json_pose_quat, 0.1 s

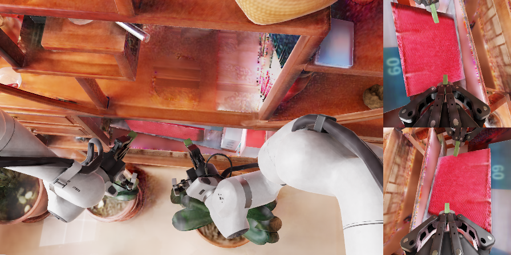R 441 20 87, 80 48 -36, 32 16 93, 0. L 449 205 93, 82 -45 -35, -31 17 -94, 0. Camera 164 -16 1291, 27 2 -96, 9 -100 0
{"right": {"position": [0.441, 0.020, 0.087], "rotation": [0.273, 0.414, 0.712, 0.497], "gripper": 0.000}, "left": {"position": [0.449, 0.205, 0.093], "rotation": [0.288, -0.418, 0.708, -0.491], "gripper": 0.000}}

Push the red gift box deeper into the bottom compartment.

{"right": {"position": [0.440, -0.020, 0.135], "rotation": [0.311, 0.399, 0.676, 0.536]}, "left": {"position": [0.451, 0.229, 0.134], "rotation": [0.366, -0.461, 0.637, -0.497]}}
